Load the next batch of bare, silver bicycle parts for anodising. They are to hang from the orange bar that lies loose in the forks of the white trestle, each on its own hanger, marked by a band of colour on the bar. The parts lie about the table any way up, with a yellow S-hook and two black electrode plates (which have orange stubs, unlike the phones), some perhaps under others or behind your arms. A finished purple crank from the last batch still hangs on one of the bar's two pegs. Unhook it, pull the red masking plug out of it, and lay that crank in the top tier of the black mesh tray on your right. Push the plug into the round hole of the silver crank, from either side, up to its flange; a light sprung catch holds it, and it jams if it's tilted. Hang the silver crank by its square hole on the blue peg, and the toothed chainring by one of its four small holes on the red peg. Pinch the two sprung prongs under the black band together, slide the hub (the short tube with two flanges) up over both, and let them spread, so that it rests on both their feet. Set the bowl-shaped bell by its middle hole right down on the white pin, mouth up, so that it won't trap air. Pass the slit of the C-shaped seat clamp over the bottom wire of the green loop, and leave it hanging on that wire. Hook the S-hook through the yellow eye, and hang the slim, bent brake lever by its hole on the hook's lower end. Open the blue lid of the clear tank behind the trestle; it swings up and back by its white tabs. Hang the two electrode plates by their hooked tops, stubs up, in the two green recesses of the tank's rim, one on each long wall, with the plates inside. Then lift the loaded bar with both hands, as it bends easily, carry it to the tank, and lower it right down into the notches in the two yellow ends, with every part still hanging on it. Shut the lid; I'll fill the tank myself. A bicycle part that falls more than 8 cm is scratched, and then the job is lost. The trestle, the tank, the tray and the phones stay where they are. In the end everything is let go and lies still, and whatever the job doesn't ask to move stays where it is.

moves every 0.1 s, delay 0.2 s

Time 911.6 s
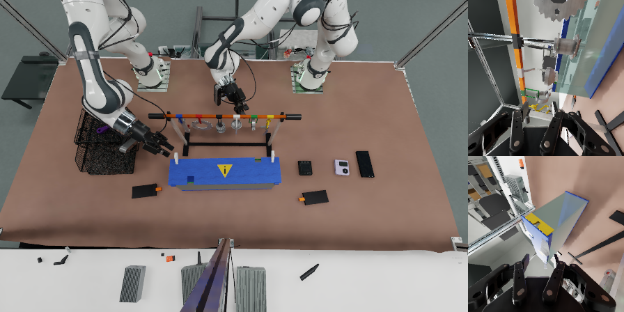C572 R431693315577545454502570572060e377595441 L513695364542488410493598484058e564619444

R518511484
R515506486
R510499486
R507493486
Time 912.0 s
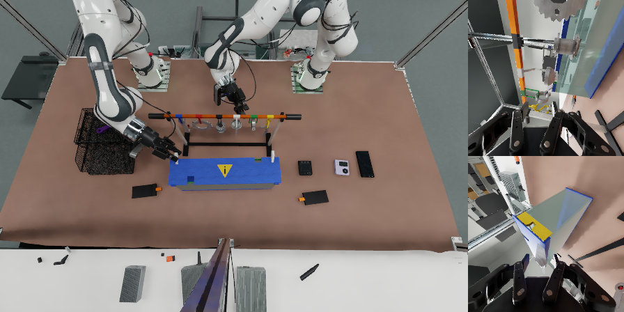C572 R437699312576546455501570572060e384598436 L513695364542488410493598484058e564619444

R504486486500501500500
R502481487502502501500
R501478488504503502500
R499476490505503504500
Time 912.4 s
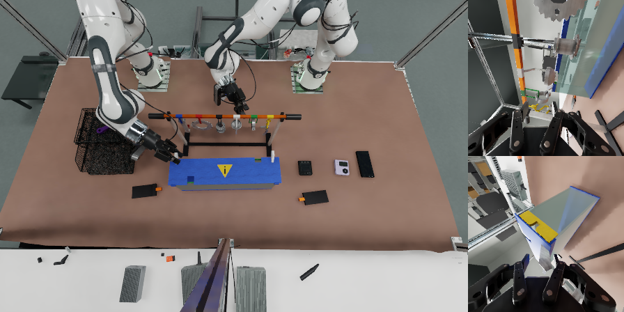C572 R439696309577545454501571571060e385599435 L513695364542488410493598484058e564619444

R499474490506504505500
R499470490506504505500
R500467490505504505500
R499465489504505504500
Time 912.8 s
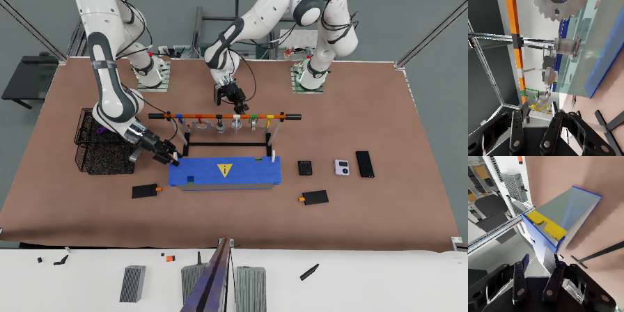C572 R439693306574550456500566575060e385599435 L513695364542488410493598484058e564619444

R498464487503505504500
R498465487504505505500
R497467486504505505500
R497468485504505505500
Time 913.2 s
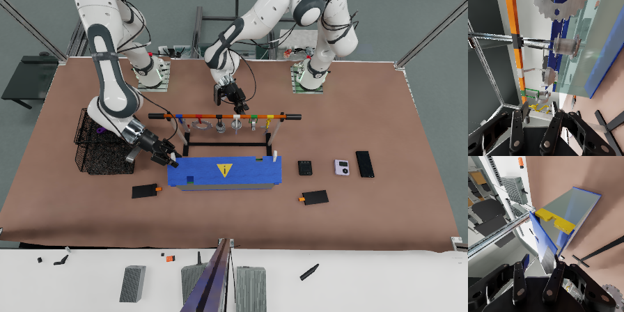C572 R439686303572554456500563578060e385598436 L513695364542488410493598484058e564619444

R497470485503505505500
R498472484503504505500
R498474482503504505500
R499476480503504505500
